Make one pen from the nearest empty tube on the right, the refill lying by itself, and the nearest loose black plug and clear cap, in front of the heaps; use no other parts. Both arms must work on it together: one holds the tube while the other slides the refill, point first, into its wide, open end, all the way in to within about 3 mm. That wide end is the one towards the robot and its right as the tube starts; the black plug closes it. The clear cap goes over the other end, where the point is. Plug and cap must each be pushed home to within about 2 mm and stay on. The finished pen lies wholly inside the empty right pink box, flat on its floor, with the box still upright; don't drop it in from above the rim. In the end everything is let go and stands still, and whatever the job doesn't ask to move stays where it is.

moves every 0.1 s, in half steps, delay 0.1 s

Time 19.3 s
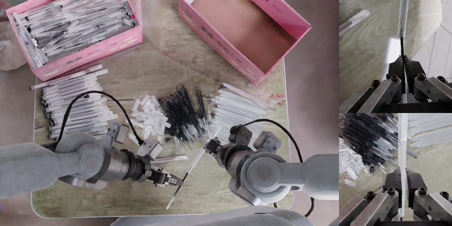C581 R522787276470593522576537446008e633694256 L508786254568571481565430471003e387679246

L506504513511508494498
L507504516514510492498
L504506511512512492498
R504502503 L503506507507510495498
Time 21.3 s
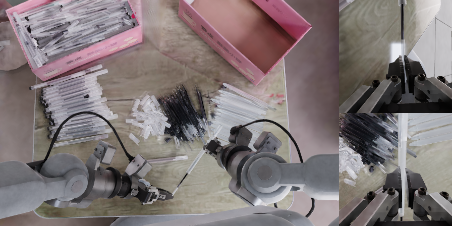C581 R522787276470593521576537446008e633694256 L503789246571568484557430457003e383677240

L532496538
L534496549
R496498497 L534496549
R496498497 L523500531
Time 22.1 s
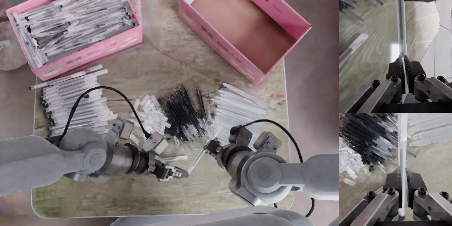C581 R522787276470593521576537446008e633694256 L512788259572568484557430457003e389681249

L498502491
L498500491
L498500491
L499500494
L499502496
L499502496
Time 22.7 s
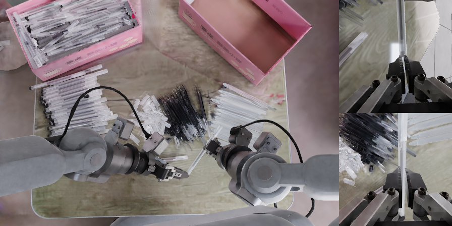C581 R522787275470593521576537446008e633694256 L512788258571568483557430457003e389681249

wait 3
L498500498500500500518
L496498497500500500518
L470480507500500500514
L446462518502500500505
L450480538524504515500
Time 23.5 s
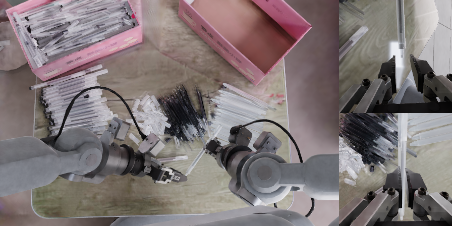C581 R522787276470593521576537446008e633694256 L508786258571568482557430457019e387678247

L470498541540512526500
L489500539542516526500
L487508546544516528500
L489510547544516528500
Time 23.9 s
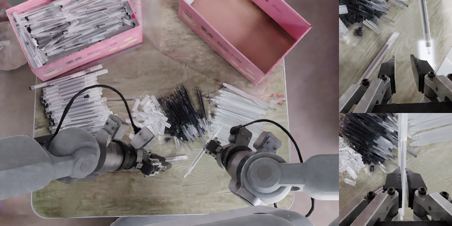C581 R522787276470593521576537446008e633694256 L499788267555583498564456437020e385673247

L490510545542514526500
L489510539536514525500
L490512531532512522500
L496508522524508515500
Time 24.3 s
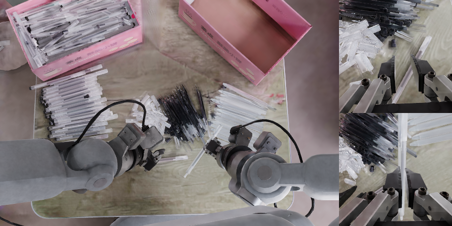C581 R522787276470593521576537446008e633694256 L495791277538591520562491422020e388675252

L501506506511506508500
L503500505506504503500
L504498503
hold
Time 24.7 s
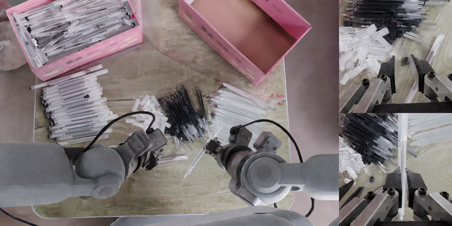C581 R522787276470593521576537446008e633694256 L494792279533591526560501420020e390677254

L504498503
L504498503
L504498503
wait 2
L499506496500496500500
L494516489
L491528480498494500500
